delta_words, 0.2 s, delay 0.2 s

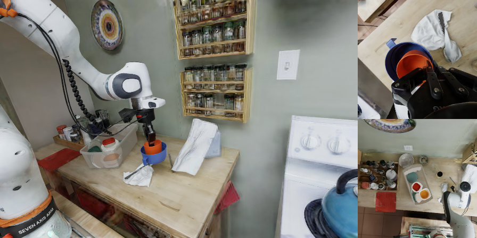R -154 363 665, 4 100 -9, -41 10 91, 8. Camera 508, -3 35 94, 100 10 0

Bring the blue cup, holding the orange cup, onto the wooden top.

R right 27 down 53 near 27 tipnear 1 cw 8 close 8
